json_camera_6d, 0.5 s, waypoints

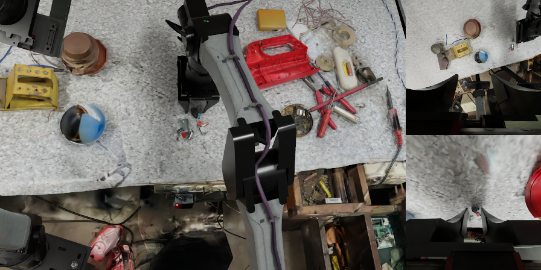R -18 -64 910, -14 31 94, 99 0 14, 33. L -260 -142 608, 0 -9 100, 96 27 2, 87. Camera 843, 13 -35 -93
{"right": {"position": [-0.018, -0.064, 0.910], "rotation": [-0.043, -0.952, 0.304, 0.990, 0.000, 0.142], "gripper": 0.033}, "left": {"position": [-0.260, -0.142, 0.608], "rotation": [0.276, -0.957, -0.086, 0.961, 0.275, 0.024], "gripper": 0.087}}

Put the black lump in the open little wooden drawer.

{"right": {"position": [-0.019, -0.073, 0.911], "rotation": [-0.038, -0.962, 0.270, 0.989, 0.003, 0.149], "gripper": 0.034}, "left": {"position": [-0.260, -0.142, 0.608], "rotation": [0.276, -0.957, -0.087, 0.961, 0.275, 0.024], "gripper": 0.087}}
